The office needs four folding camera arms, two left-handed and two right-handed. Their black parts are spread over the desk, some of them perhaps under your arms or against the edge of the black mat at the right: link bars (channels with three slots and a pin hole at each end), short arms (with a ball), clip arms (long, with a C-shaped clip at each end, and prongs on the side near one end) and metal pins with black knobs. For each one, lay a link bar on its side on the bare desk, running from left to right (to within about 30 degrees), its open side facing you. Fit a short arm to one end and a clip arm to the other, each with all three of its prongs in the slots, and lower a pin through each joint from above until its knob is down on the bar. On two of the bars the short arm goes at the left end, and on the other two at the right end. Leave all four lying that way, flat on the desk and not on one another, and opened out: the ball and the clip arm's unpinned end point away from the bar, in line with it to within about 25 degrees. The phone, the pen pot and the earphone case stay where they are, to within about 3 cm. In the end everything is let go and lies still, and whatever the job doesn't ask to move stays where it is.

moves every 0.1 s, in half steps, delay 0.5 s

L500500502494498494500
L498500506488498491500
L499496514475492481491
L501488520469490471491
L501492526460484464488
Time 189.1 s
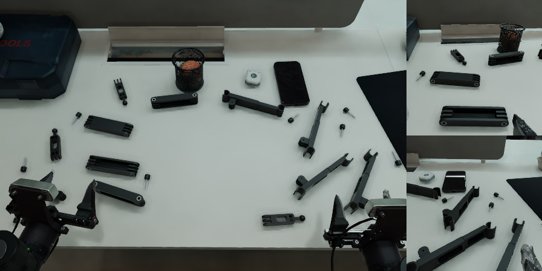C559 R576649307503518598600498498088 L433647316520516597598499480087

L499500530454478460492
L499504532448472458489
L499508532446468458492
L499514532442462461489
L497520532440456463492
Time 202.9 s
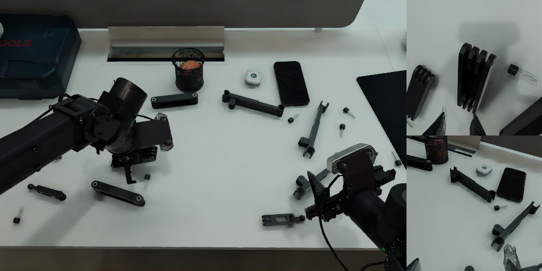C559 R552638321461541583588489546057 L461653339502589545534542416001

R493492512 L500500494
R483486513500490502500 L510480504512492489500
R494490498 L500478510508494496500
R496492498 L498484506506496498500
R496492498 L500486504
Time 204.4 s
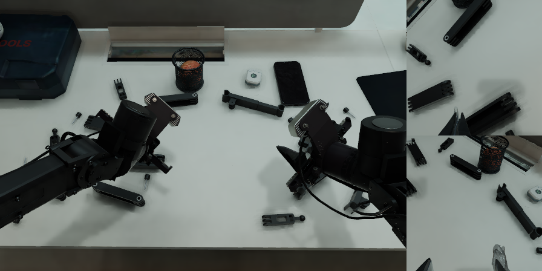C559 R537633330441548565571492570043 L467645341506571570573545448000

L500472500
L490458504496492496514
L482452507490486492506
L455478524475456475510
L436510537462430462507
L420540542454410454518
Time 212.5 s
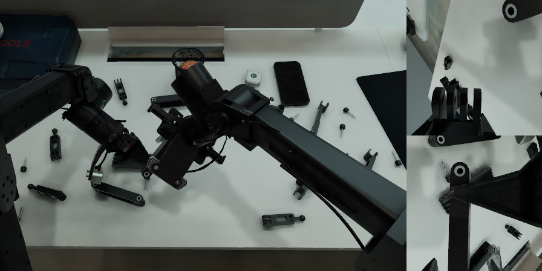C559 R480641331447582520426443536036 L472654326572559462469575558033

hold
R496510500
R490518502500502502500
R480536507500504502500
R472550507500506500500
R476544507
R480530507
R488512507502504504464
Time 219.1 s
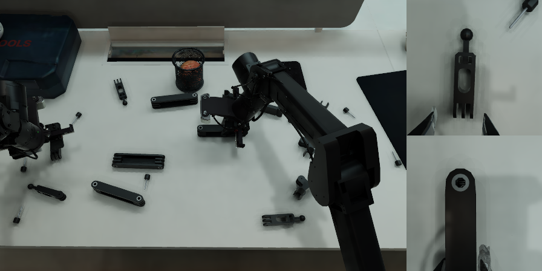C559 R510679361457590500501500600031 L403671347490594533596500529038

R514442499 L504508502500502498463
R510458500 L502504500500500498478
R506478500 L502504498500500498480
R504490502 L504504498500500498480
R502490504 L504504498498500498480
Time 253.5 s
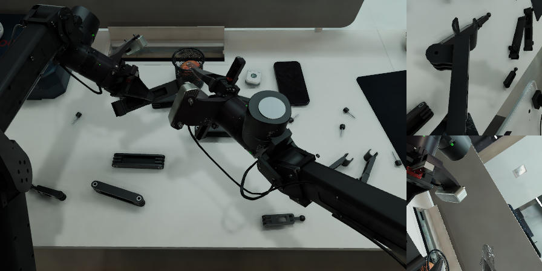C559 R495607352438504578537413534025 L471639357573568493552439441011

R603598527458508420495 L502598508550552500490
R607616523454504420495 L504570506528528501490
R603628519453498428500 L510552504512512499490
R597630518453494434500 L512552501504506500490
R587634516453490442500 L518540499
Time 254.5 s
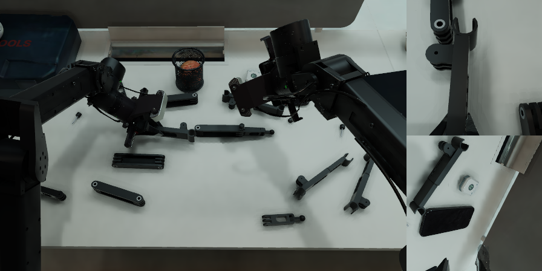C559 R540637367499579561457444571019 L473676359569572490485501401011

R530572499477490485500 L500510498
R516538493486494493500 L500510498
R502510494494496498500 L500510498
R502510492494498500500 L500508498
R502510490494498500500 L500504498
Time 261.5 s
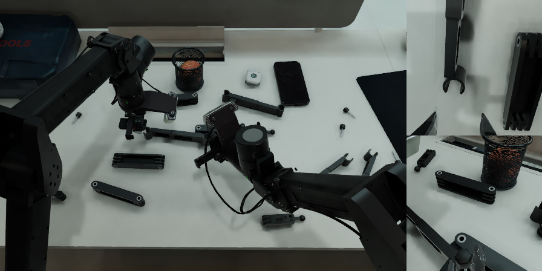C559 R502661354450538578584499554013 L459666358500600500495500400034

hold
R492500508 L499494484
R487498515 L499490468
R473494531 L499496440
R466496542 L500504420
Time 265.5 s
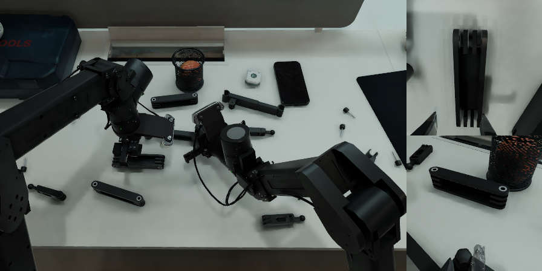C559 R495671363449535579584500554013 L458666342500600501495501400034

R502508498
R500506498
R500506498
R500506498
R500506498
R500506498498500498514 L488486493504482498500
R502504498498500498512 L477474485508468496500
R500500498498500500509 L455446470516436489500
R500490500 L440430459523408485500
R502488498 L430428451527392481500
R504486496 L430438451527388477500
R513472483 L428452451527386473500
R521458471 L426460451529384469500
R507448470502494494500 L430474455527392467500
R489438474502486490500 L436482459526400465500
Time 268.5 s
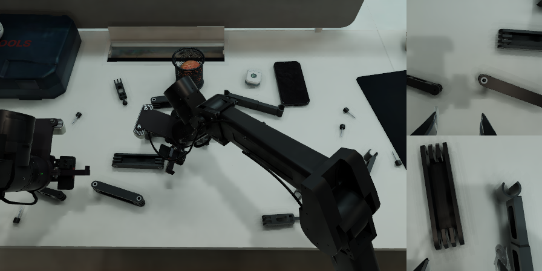C559 R472667343449585511516496599047 L427647318501591542600500499034

R488482505504498508500
R488482505504498508500
R488482505504498508500
R490482506504498506500
R494486504
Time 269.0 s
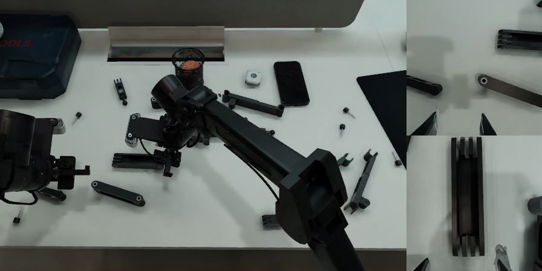C559 R470669340452588502506501600047 L427646318501591542600500499034

R496490502
R498494500
hold
hold
hold
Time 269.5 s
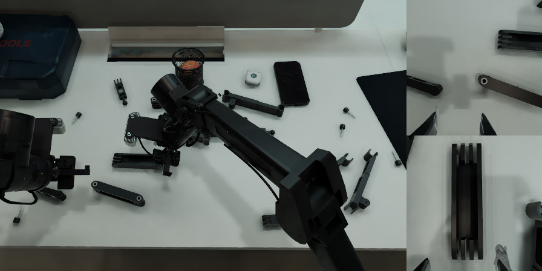C559 R469668340450587502505500600047 L427646318501591542600500499034

hold
R498508500
R494518502
R488540503
R484560503
R486570501
R490562500
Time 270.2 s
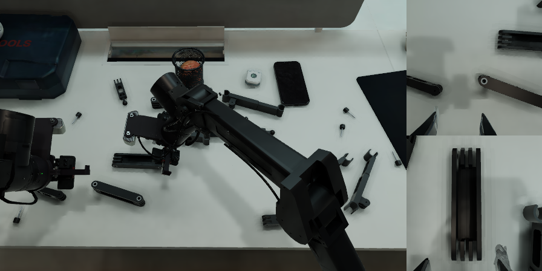C559 R469667340450586503505500600047 L427646318501591542600500499034

R494538502
R498526502
R500518502498502498460
R502518500498502498460
R504516500498502496467
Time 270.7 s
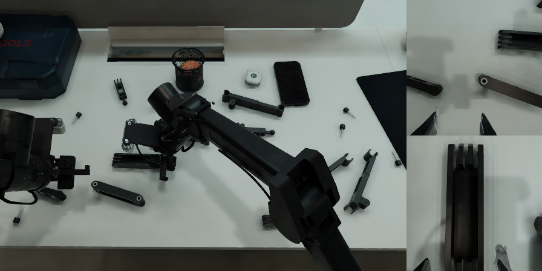C559 R465677340449586503503499600047 L427646318501591542600500499034

R504516500498502496467
R504516500498502496467
R504516500
R504514500
R504514500
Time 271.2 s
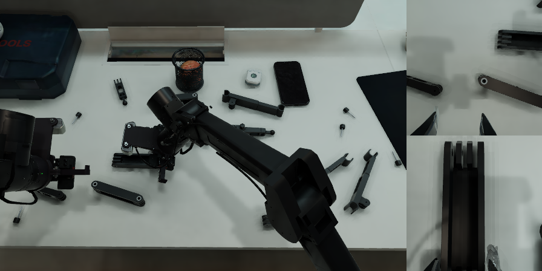C559 R465678341448586503503499600033 L427646318501591542600500499034

R504512500
R504512500
R506512500
R506510500
R504510500
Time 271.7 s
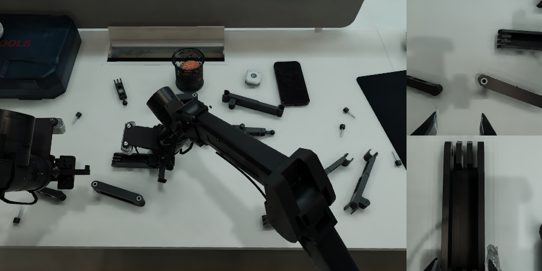C559 R464678341448586503504499600033 L427646318501591542600500499034

R504510498
R504510500
R504510500
R504510498
R504510498
R504510498
R504510498
R504494498
R504480500
R506450498502498500490 L502498502500502498500
R510420500504496502490 L506496504498504496500
R514384505523474519490 L537474518489522486500
R517356515542450538490 L567454531481538479500
R517352519562430549490 L596444542476552467500
R523362521576424553490 L608448541472560461500
R521378517588424550490 L618460543474562453500
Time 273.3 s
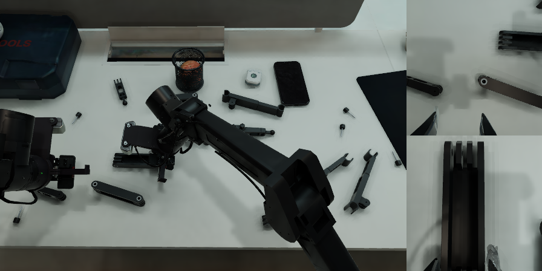C559 R466676340452588501504500600033 L427646319501590543600499499034

R519384513596426550490 L620470543476560449500
R514402509590438542490 L608484537482552451500
R512416507580448536490 L595494530486544453500
R504436502551468524490 L559496513491526468500
R498452496525484515490 L530496499493512482500
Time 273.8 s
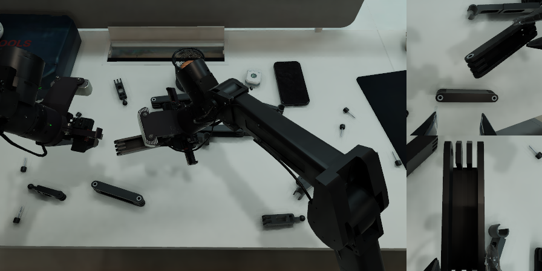C559 R474652344427568507466455583033 L448633332536591521589472465034

R494460492510492510490 L510492492498506492500
R496462492506494508490 L508494494498504494500
R496462492506494508490 L506498492496502496500
R496462492506494508490 L506498494496502494500
R496470496504496508490 L506498494496502494500
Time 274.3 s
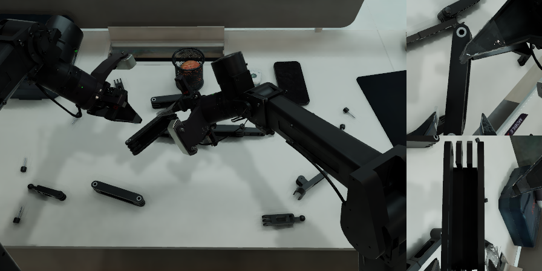C559 R477642347413549508458419540033 L465632341562578500566447448034

R498482498 L504498496
R500492500 L502498496
R500496500
hold
hold
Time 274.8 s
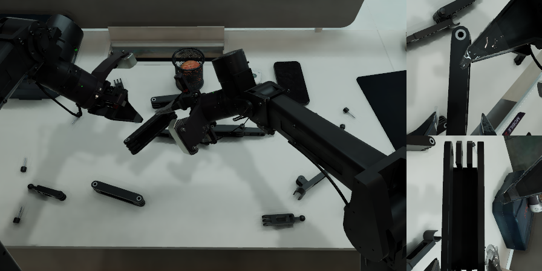C559 R476639346412546507459417537033 L466631340564577498565445447034

hold
L506508500
L512516501
L524530505
L532540509
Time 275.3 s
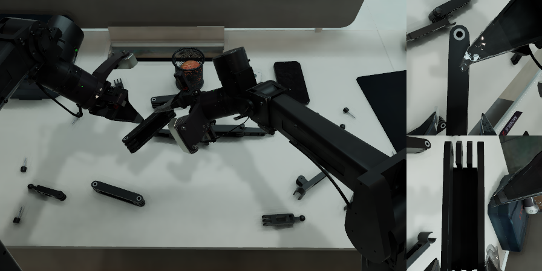C559 R476638346411545507460416537033 L466631340565576498564444447034

L528534509
L518524509
L508514508502498502466
L502508504500498504466
L500504502500498502481
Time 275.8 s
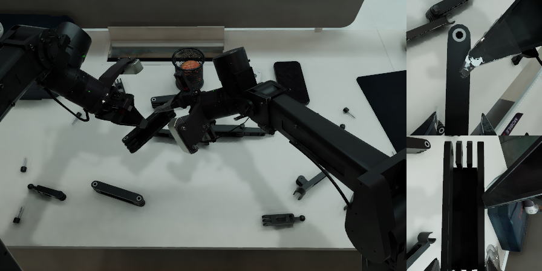C559 R476638346411545507460416537033 L470636339565576496563443447034

L502504502500500502482
L502504502500500502482
L500502502500500502482
hold
hold
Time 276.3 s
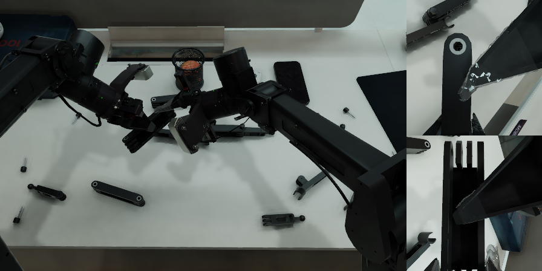C559 R476638346411545507460416537033 L472639340565576497564444447019

hold
hold
R498500500500500500515
R498500500500500500515
R498498500500500500513
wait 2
R502504500
R502504500
R506502500
R508500500
R530490497
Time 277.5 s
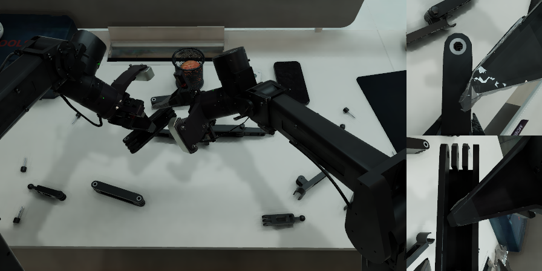C559 R476637346411545507461416537047 L472640340564577497564445447019

R552480494500500498500
R586482490495508488500 L506500500502502500490
R609492485489514478500 L512502501504506502490
R629514478480522467493 L548522504524532509490
R643534476476526457493 L582544506541556518490
R647550471470524455491 L603576509553572524490
R647556469468522455495 L603594515557576523490
R645562467464516460492 L595608518557574521490
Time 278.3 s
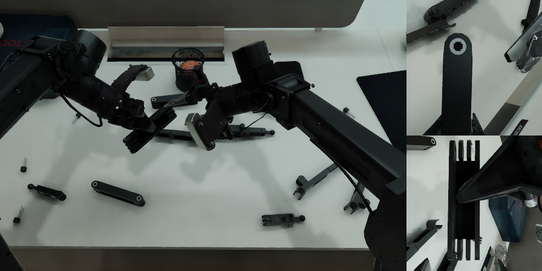C559 R490632345414550510458419541047 L473640340564577497564445446019

R643562468464514462494 L591614518555570520490
R641570466460510466492 L569594519543554514490
R639576466459506468495 L549576516533540511490
R635578464457502474500 L523552515520520505490
R630578462455500478500 L507542516512506503490
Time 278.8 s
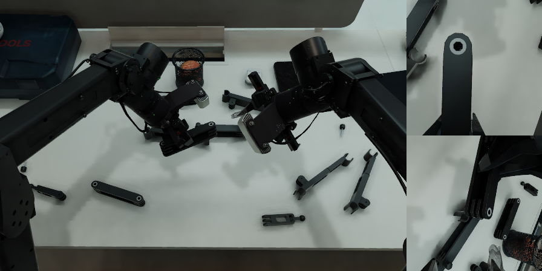C559 R525640340437577512447446566035 L496657340550586494527478406019

R614574463457498484500 L498538508506500502490
R602570463461496488500 L498536506
R563544471474496493500 L498524506
R527520479484496497500 L498512506
R503504486492496500500 L498508504
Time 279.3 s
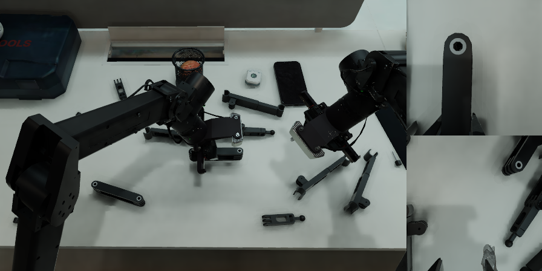C559 R558657335456589491445482582028 L507674341544590499499499400019

R501504486494496500500 L496508504
R499504486494496500500 L496508504
R499504486492498500500 L496506504
R501504486492498500500 L498506502
R499504486494498500500 L498504502
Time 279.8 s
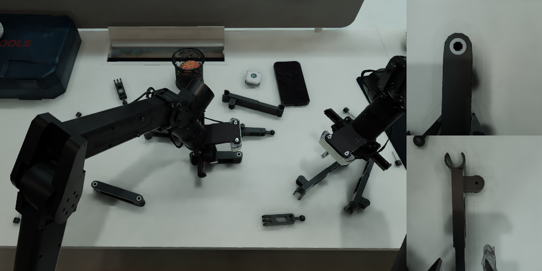C559 R572666332461589477445497584028 L507678342544590499499500400019

R502504490
R502502494
hold
hold
hold
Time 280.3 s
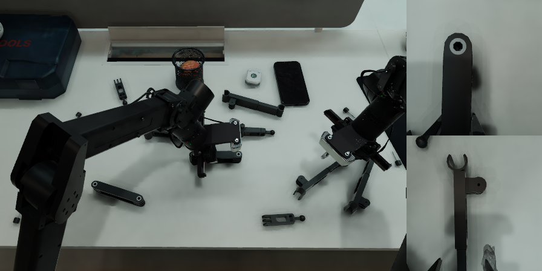C559 R572666331461589475445499583028 L507678342544590500499501400019

hold
R498510498 L498502500500500502516
R494520498 L498502500500500502516
R492538498500498500500 L500500500500500500513
R488554499 L504492498
R488554499 L498472498
R490548500 L494452498
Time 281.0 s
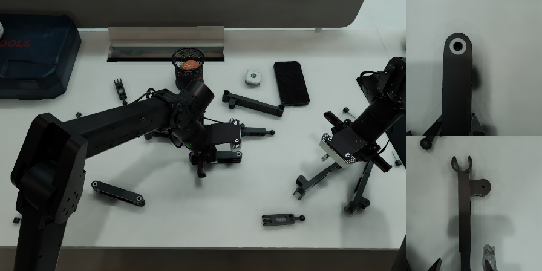C559 R572667330461588474444500583028 L506679342543590500499501400021

R494530504 L492438498
R496518504 L492438496
R498508504502502502472 L494464492
R498504504502502502472 L498484492
R498502504500502502486 L500494494
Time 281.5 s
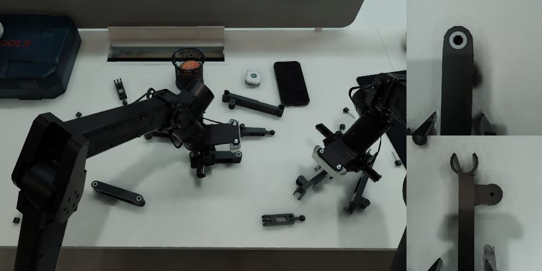C559 R570677328461588473442500582028 L505677342542591501500501400034

R496502504500500500490 L502494496
R496502504500500500490 L502494496
R498502502502502500490 L502494496
L502494498
hold
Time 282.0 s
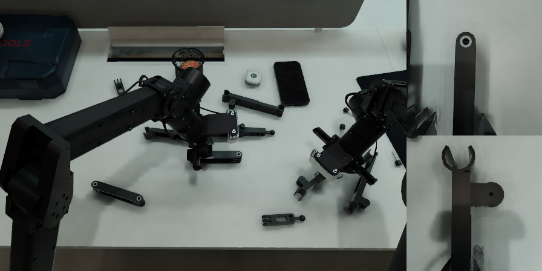C559 R570679328462588473442500582011 L504670343542591501500501400034

hold
hold
hold
hold
R500488502 L484496501494484500500
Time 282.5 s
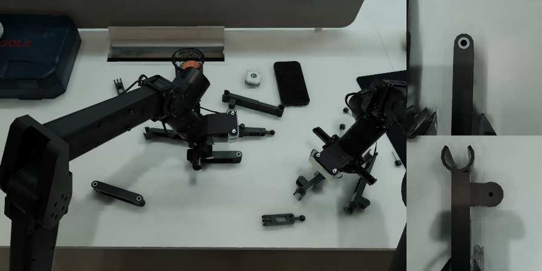C559 R570679328461588473443500582011 L504669342543590500499501400034

R500472502 L468492501488466501500
R496444502 L434488501478430499500
R492420496498504500490 L410488502470402499500
R454428508498524498490 L398488505466386498500
R419446520498542496490 L396490505466382496500
R387478533498554500490 L396494503466380492500
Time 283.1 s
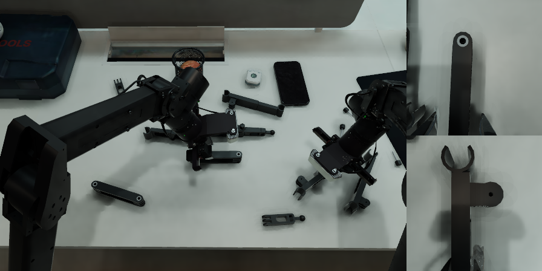C559 R569678329461589475443499582011 L502668341543590501507497400034

R382502539498562504490 L396496503466380492500
R411518534496552506490 L396498503467380489496
R437520527498538508490 L394500503469380487500
R467528516498522506490 L394502503469380485500
R482534509500510504490 L394504503471382483500
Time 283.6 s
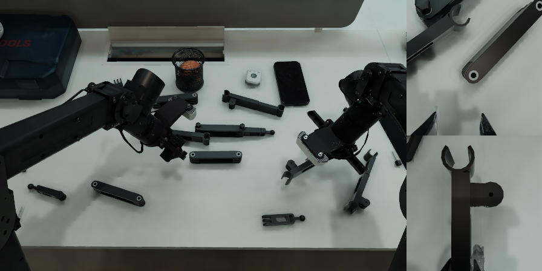C559 R556667334460590484460499592011 L478664340540591512578473444034

R482528503 L392506501473382481500
R476518501 L392508499475380481500
R478504501 L392510499475380479500
R484498501 L392512499477380477500
R492496500 L392516497479380477495
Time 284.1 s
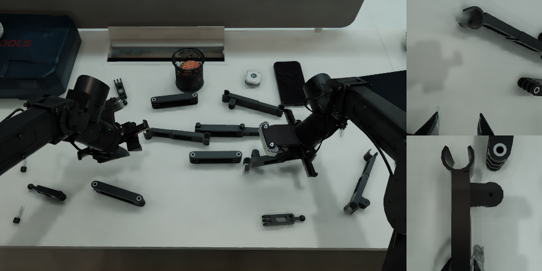C559 R542675338455589493485500599011 L454663339532592524584461537031

R494494500 L390516497481380475495
R496494500 L390520495483382475500
R496494500 L390522495485382473500
R498494500 L392524495487380473500
R498494500 L392528495489380470500
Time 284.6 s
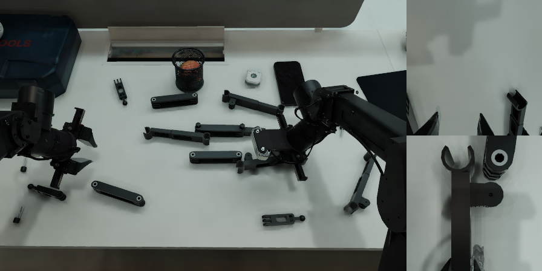C559 R539678338455589494485499599011 L429664338522592532509465593029

R498494498 L391530491491380470500
R500496498 L389532491493380470500
L410530492495402476500
L430524495497424482500
L462514500500456490500
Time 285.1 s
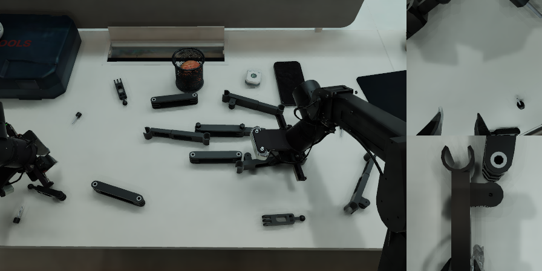C559 R538678338454589494486500599011 L404667337510592537423483562027

L482508499500480498500
L492506496498494502500
L494508496
L494508494
L494508494
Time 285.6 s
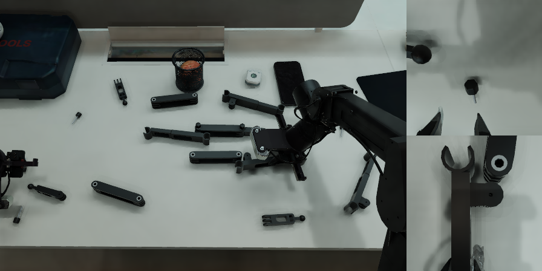C559 R538677338454588493486500599011 L386672336500592538400501498027

L496506496
L498504498
L498504498
hold
hold
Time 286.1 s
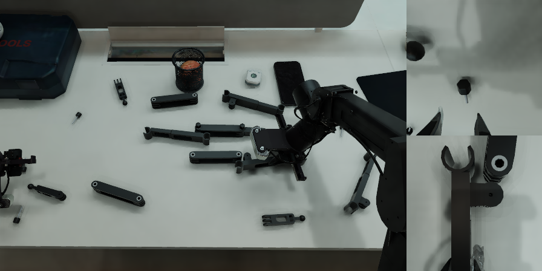C559 R538677338454588493486500599011 L385672336499592538400500496027

hold
hold
R498502504 L500510502500498500500
R498504506 L502520504500496498500
R498504504 L500532506500494498500
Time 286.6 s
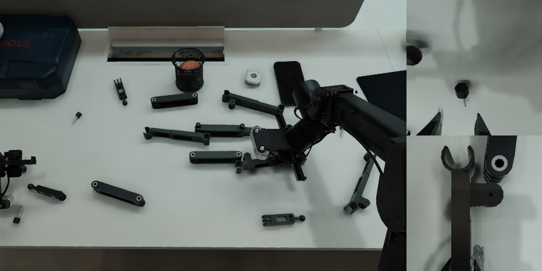C559 R538677338454588493486500599011 L385673336498593537400500496027

R496506500 L498540508500492500500
R492508498 L498534508500494502491
R488508501 L498522508502496502491
R490508500 L498510506502498500478
R498508500 L500508500500500500482
R496508500 L502508494496500498488
R490508500 L502508494496500498488
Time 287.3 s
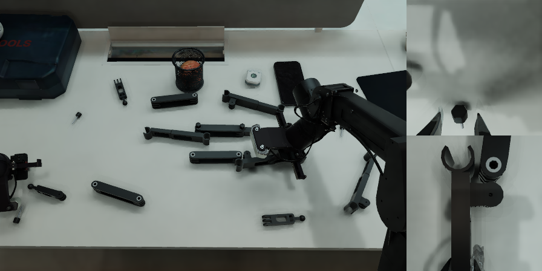C559 R538677339454588494486499599011 L385681336497593536400500491023

R492510500 L504508492496500498488
R498510500 L504508492
R494510500 L502490494
R486510501 L502472494
R482508501 L502456494
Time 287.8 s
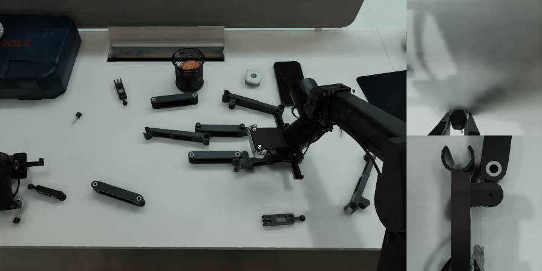C559 R536677339454588494486499599011 L384681338497592539400500491013

R482508499 L498440504
R490508500 L496456506
R496508502 L498478504
R498508502 L500488504
R498508500 L498486508
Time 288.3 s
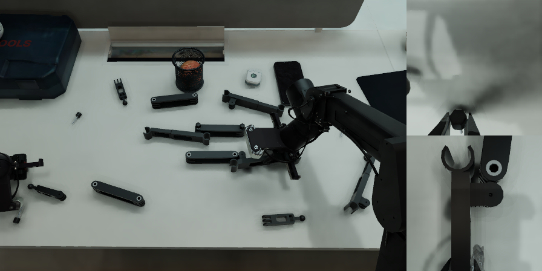C559 R534677339454588493485500599011 L385678336498594535400501491013

R498508500 L498486508
R500508500 L498486508506500502490
R500506500 L498490506
L498494506
L500498504
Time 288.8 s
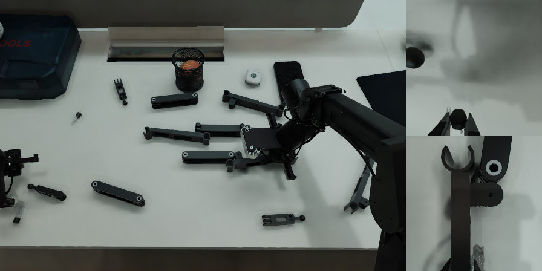C559 R533677339454588494485499599011 L385675336498594535400501490013

hold
hold
hold
hold
hold
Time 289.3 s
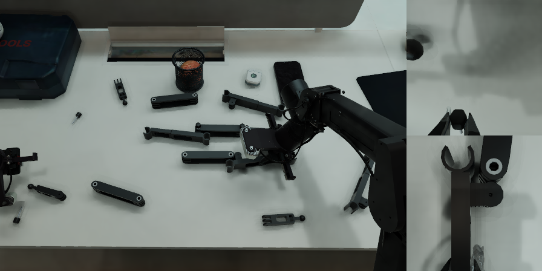C559 R532678339454588494486500599011 L385673337497593537400501491013

R506500500
R508500500
R508496498
R508490498
R506490498
R504492500
R502492502
R502492502
R502492502
R502492502
R502492502
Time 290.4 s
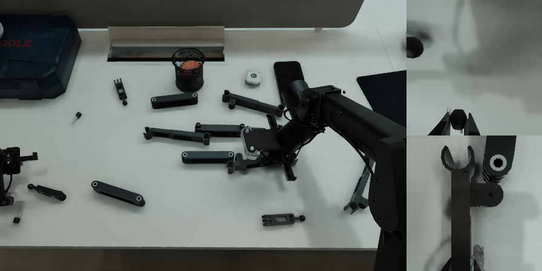C559 R533678338454588492486501599011 L385673337497593537400501491013

R502496502
R500498500
hold
hold
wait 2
R500504500
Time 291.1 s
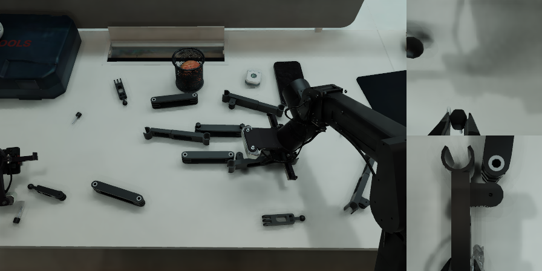C559 R533677339454588493486500599011 L385673337497593537400501491013

R500506500
R498506500
R494506500
R490504500
R488504501
R490506500
R496506500
R496506502
R490506500
R492506500
R496508500
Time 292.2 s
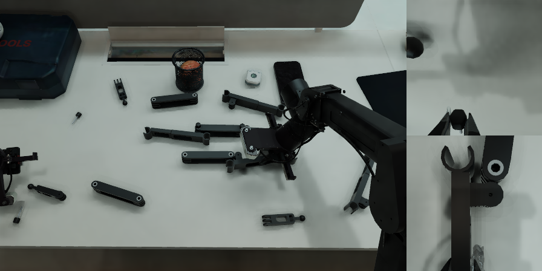C559 R532677339454589493485500599011 L385673337497593537400501491013

R496508500
R492508500
R492508500
R494508498
R498508500
